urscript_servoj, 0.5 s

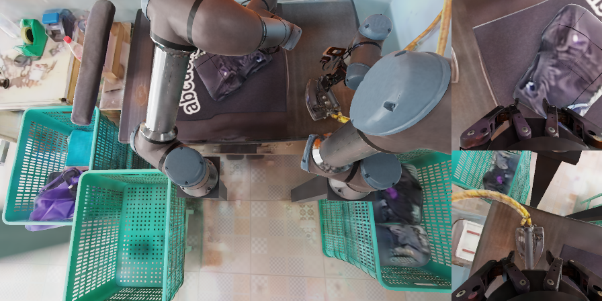R joints 73 -93 141 -138 -90 -35, 361 -253 158, 0 0 -100, -31 95 0, 75. L joints 56 -50 95 -134 -90 -13, 612 25 76, 0 0 -100, 35 94 0, 59. Camera -134 98 1036, 25 8 -96, 2 -100 -8
servoj([1.2688, -1.6250, 2.4690, -2.4040, -1.5726, -0.6042]) # right
rq_move(35) # right
servoj([0.9762, -0.8767, 1.6588, -2.3440, -1.5727, -0.2265]) # left
rq_move(84) # left

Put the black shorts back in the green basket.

rq_move(34) # right
servoj([0.9788, -0.8189, 1.6643, -2.4102, -1.5728, -0.2457]) # left
rq_move(125) # left
